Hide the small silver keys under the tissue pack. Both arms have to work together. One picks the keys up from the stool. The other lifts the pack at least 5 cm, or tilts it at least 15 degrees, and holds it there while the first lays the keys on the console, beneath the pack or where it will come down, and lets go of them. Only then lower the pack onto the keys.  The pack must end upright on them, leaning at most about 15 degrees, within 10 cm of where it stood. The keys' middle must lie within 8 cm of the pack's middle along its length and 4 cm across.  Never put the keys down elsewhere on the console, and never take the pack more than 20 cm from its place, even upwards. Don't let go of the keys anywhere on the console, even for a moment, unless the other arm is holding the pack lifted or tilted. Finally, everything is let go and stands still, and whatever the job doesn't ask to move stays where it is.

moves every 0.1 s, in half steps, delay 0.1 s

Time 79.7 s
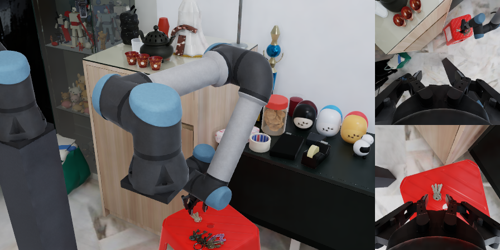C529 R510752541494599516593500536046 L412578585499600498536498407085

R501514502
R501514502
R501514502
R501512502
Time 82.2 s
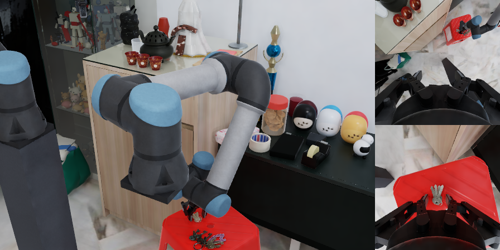C529 R510759541494599516593500536046 L412578585499600498536498407085

R500500500500498500460
R501500502500500500460
R501500502500500500470
R501500502502500499475
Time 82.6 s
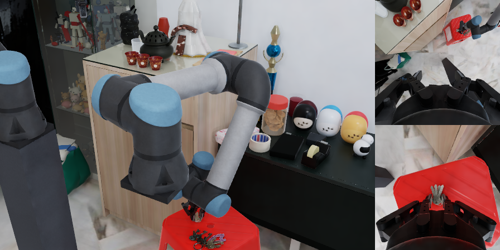C529 R510760541494599516593500536026 L412578585499600498536498407085

R501500502502500499475
R500500500500500500475
hold
hold
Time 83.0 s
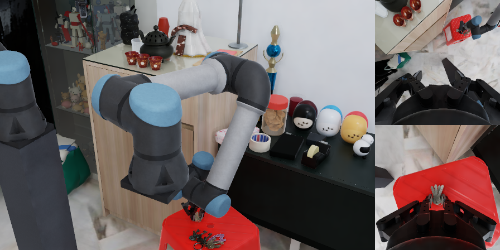C529 R510760542494599516593500537026 L412578585499600498536498407085

hold
hold
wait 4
R500500500500500500514
R500500500500500500513
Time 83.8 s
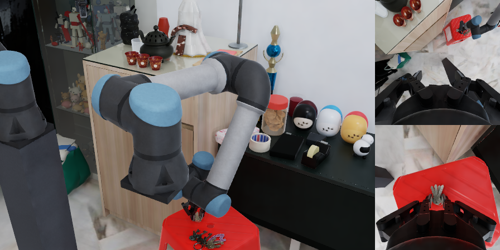C529 R510760542494599516593500537026 L412578585499600498536498407085

R500500500500500500513
R500500500500500500507
hold
hold
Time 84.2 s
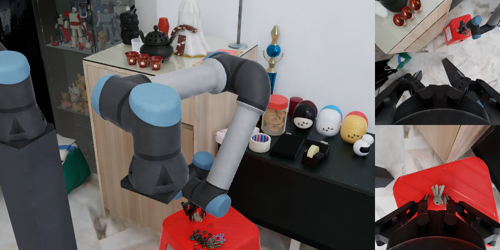C529 R510760542494599516593500537038 L412578585499600498536498407085

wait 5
R500502500
R500504500
hold
hold
R502500499500500500461
R502500499500500500461
R500500500500500500463
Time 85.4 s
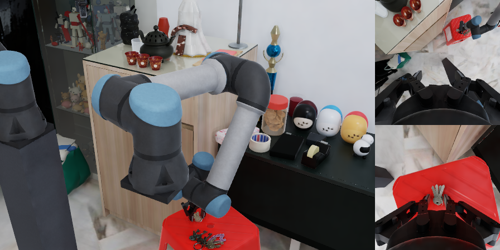C529 R510760541494599516593500537027 L412578585499600498536498407085

R500500500500500500473
R500500500500500500473
R500500500500500500473
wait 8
R500488500
R501476502503502501490
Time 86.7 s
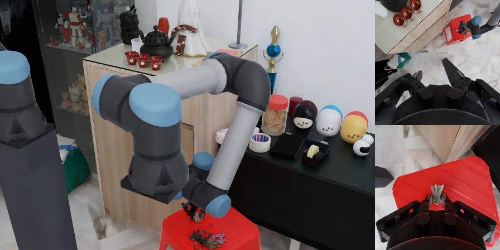C529 R510760541494599516593500537026 L412578585499600498536498407085

R501466502
R502466504
R505464504502502499490
R505464504504502500490
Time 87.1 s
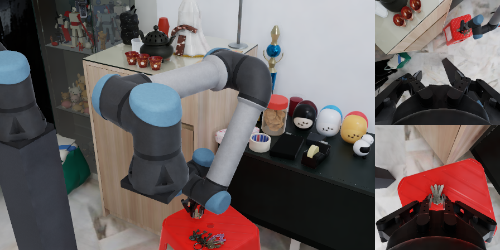C529 R510753541494598517594500535026 L412578585499600498536498407085

R505470504
R505470506509506500490
R507468510513510500490
R507464510516512501490
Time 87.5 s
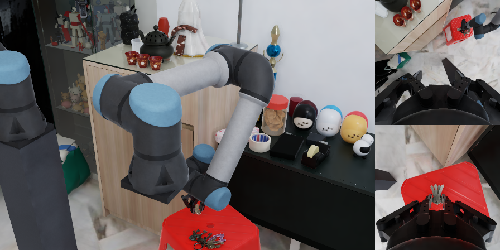C529 R510749542494597522595498532026 L412578585499600498536498407085

R505464509517512502490
R503476505510508502490
R504476507514512502490
R505476509520516503490
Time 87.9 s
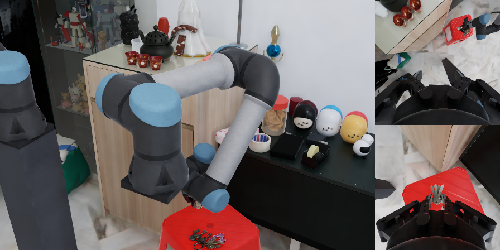C529 R511744543495595530596497526026 L412578585499600498536498407085

R505474509522518502490
R506474511522518504490
R506472511524520503490
R505478509520516503490
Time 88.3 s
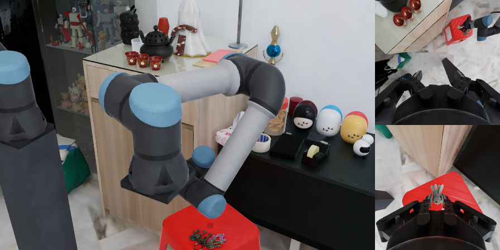C529 R512739546497589545599496514026 L412578585499600498536498407085

R504478507522516502490
R506474511524518503490
R504478507522516502490
R505478509520516503490
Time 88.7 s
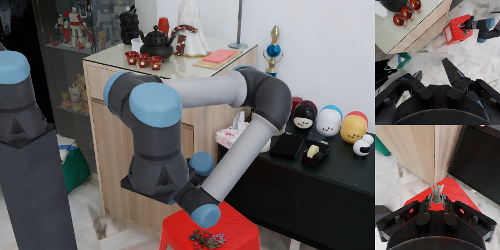C529 R513735547501582557600497502026 L412578585499600498536498407085

R507476510522520504490
R507478510520518503490
R506480508519514501490
R506480508519514501490
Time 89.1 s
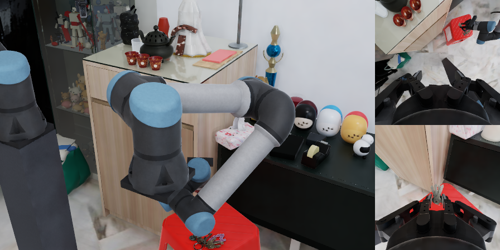C529 R514731549506575566600498493026 L412578585499600498536498407085

R505484506515512503490
R504492503507506501490
hold
hold
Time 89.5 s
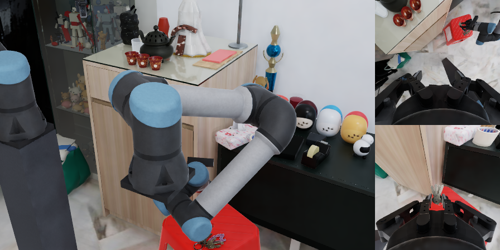C529 R514729549509571570599500487026 L412578585499600498536498407085

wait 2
L505498504
L518494513
L541488526501500502500
L565484543504500503500
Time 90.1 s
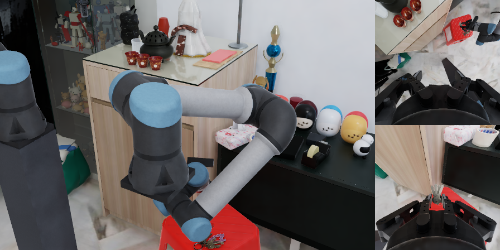C529 R514729549509571570599500487026 L417577588498600498536499407085

L588482556
L610482569505502502500
L632488576506502503500
L653496583509502504500
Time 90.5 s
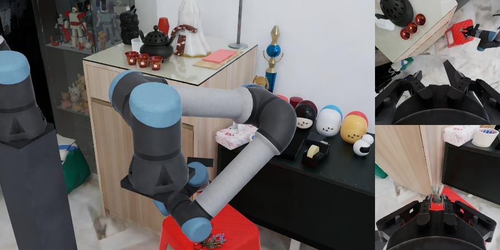C529 R514729549509571570599500487026 L437575601495600501535502406085

L671510587508502503500
L687526587508502503500
L702546584508502503500
L712566579509502504500
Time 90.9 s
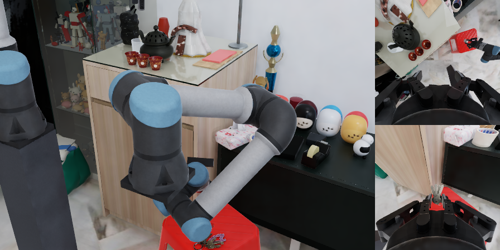C529 R514729549509571570599500487026 L466579614493600505534507406085

L718588572509502504500
L717610563509502504500
L715630550510502502500
L707646539510502502500
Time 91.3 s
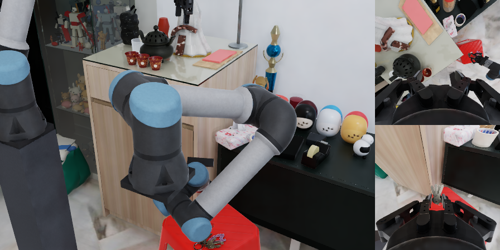C529 R514729549509571570599500487026 L506598626491599511533513406085

L695660525510502502500
L680670512510502502500
L663676501510502502500
L644676491510502502500
